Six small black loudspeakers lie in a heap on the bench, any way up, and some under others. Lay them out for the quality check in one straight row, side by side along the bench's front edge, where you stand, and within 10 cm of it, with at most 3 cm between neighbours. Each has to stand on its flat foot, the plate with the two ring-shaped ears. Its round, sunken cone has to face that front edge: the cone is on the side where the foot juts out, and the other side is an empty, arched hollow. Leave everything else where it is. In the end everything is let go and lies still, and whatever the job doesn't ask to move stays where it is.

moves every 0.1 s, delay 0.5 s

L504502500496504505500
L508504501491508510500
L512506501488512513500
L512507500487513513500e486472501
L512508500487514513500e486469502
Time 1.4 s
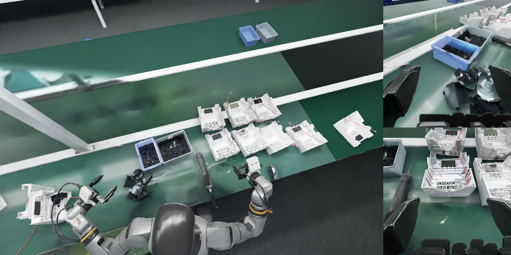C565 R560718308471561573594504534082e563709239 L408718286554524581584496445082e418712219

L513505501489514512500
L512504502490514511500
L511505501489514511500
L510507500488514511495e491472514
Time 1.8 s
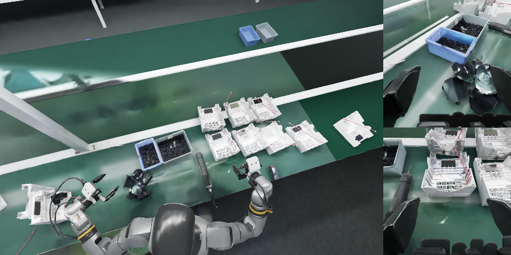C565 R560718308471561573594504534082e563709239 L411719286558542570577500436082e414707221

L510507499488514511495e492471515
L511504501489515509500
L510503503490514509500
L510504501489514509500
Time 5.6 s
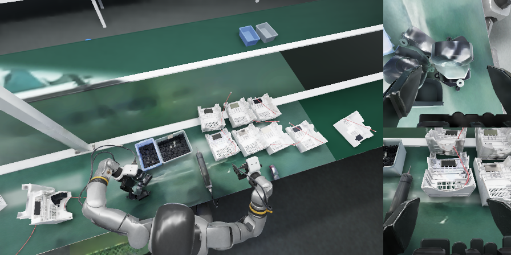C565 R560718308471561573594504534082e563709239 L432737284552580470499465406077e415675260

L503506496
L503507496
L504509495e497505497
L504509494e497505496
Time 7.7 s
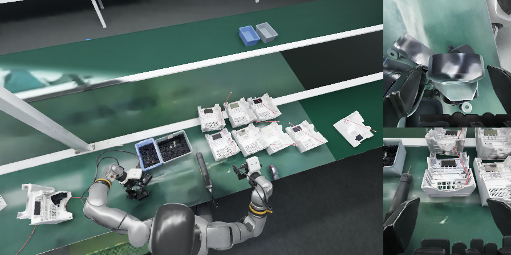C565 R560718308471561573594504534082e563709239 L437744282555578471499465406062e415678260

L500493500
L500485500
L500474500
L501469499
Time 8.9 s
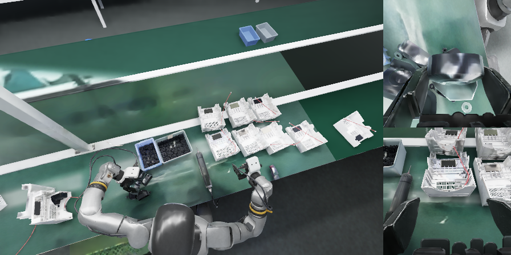C565 R560718308471561573594504534082e563709239 L436734282555578471501465406057e413675254

hold
L498506497504494503490
L496513493508488505490
L496515488510484507490
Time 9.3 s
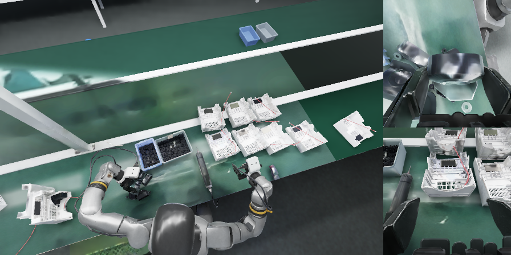C565 R560718308471561573594504534082e563709239 L436734282555578471500465406057e412675253

L497514485510484507490
L500509485510485506490
L502505487511485505490
L504503488511485504490
L505502487511485503490
L506501488510485502490
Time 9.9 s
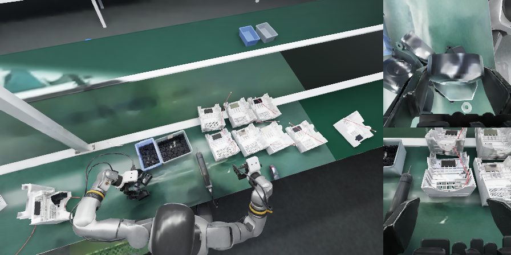C565 R560718308471561573594504534082e563709239 L435738279554584491520477405057e409677242

L507501488510484501490
L508502489509483500490
L509502489509483499490
L510503488508483498490
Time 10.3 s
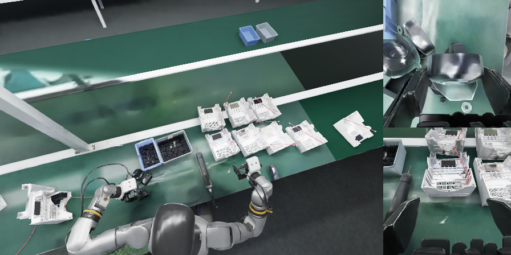C565 R560718308471561573594504534082e563709239 L435739275551585512538490408057e409679228

L509503488507483498490
L510502490507483498490
L510502490506483497490
L510502490506482497490
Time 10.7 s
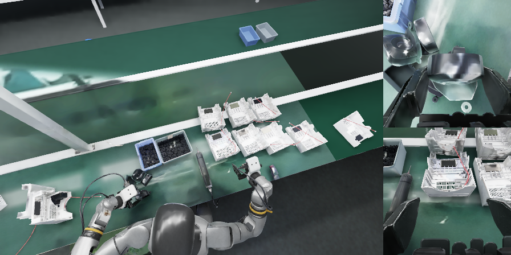C565 R560718308471561573594504534082e563709239 L436738272545582536558503419057e413681214

L509502491505481497490
L509501491505481497490e511481494
L509501491504481496490
L508500493505480495490
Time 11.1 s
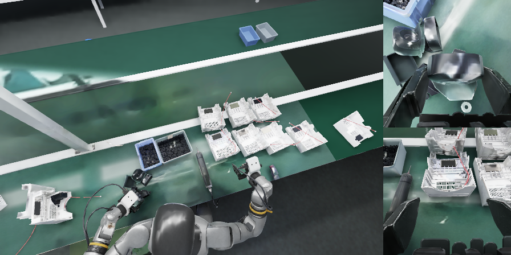C565 R560718308471561573594504534082e563709239 L437738270536575555576511436057e419682204

L507498494505479495490
L505499492504479496490e487488515
L504499491503478495490
L501499490502476495490
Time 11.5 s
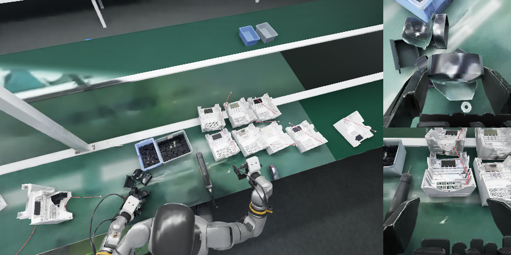C565 R560718308471561573594504534082e563709239 L438739268522570568589514457057e425681199

L501500489501476495490e484508517
L502503488500477495490
L500506487500476495490
L500514485498479495490
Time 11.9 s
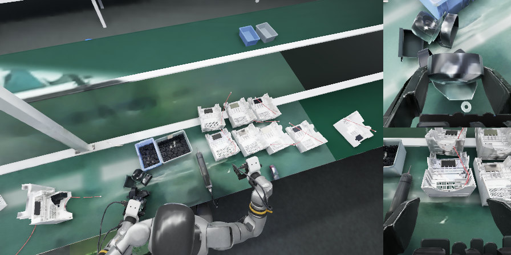C565 R560718308471561573594504534082e563709239 L438739266504564577598514484057e421676204

L503521485496483496490
L504524487495491497490
L506522489495496498490
L506518490496499498490
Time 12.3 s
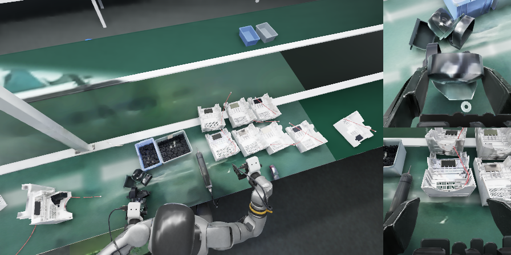C565 R560718308471561573594504534082e563709239 L436739265484560579599510512057e418681206

L506514492497499497490
L506510492497500498490e499504502
L506508494498500497490e498504502
L506508493498500497490
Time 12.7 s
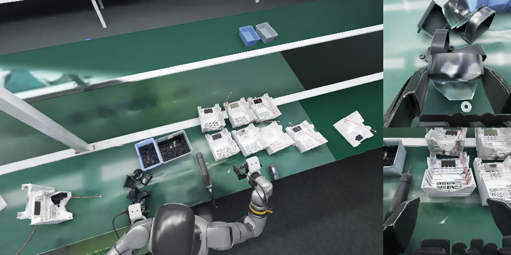C565 R560718308471561573594504534082e563709239 L436746264473560576596509527057e422691202

L506509493497499497490
L507509493497499497490
L507507493497500497490
L507504492497500497490
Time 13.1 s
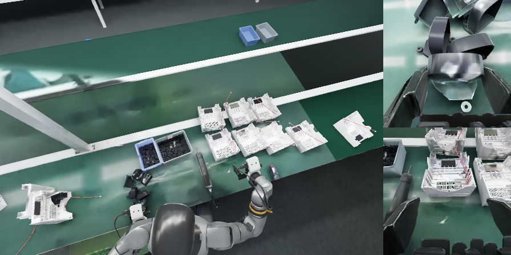C565 R560718308471561573594504534082e563709239 L436750263473560575596509527057e423694202

L507502493498500497490
L507502493497500497490
L507502493497501498490
L507502493497501498490
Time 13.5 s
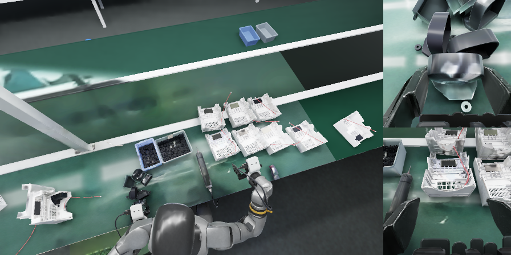C565 R560718308471561573594504534082e563709239 L435752263472560575596509528057e423696202

L507501494497501498490
L505501495
L503501497
L501501498
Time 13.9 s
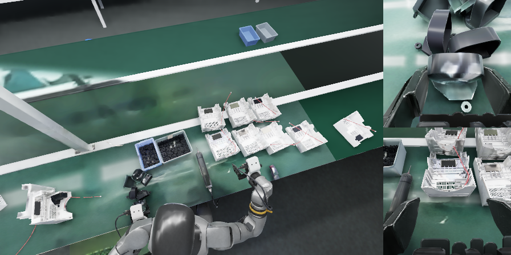C565 R560718308471561573594504534082e563709239 L435753263472560575595509528057e423697202

hold
hold
hold
hold
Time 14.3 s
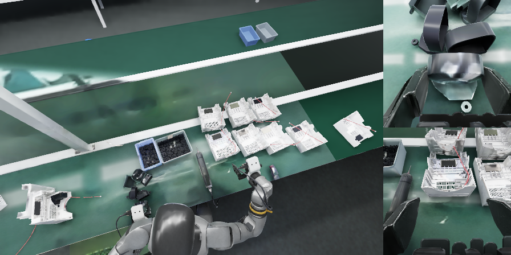C565 R560718308471561573594504534082e563709239 L437753262474562574596508528057e423696202

L500501499500500500515
L500501499500500500515
L499500500500500500512
L498496504
L499496504
L499497503
L499498502
